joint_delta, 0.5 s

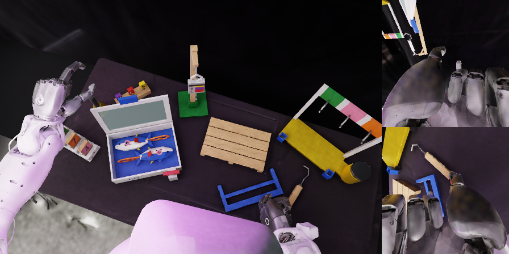R joints -19 -42 83 128 132 2 34, 335 -238 58, 64 -42 -64, -54 -84 1, 71, tips -62 -53 199, -59 -138 199, -27 -77 97, -7 -80 91, 11 -88 81. L joints -11 -63 101 97 -98 -38 12, 484 431 311, 87 -35 -34, 48 49 73, 48, tips -53 67 196, -52 123 196, -27 77 97, -6 80 92, 12 87 83. Camera 179 28 1032, 32 10 -94, 28 -96 0

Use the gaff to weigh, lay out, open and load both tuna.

R470477541462522393471503t500500500i500500500 L500500500500500500500502t500501500i500500500
